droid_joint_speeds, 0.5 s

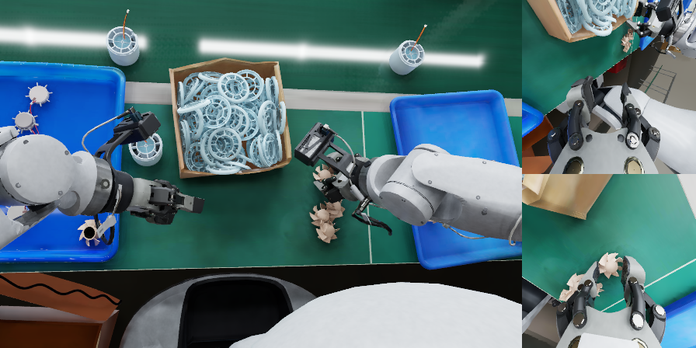R joints -34 -43 -6 -105 -33 19 45, 315 -108 15, 23 26 -94, 76 -64 0, 39. L joints 48 -19 -15 -107 -28 -5 -43, 246 158 133, -7 -76 -65, -5 -64 76, 45. Camera 152 181 863, 19 -19 -96, -3 -98 19

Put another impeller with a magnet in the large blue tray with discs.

[0.00, 0.00, 0.01, 0.00, 0.00, 0.00, 0.00, 1.00, -0.02, -0.07, -0.03, -0.07, -0.09, 0.05, 0.02, 0.62]
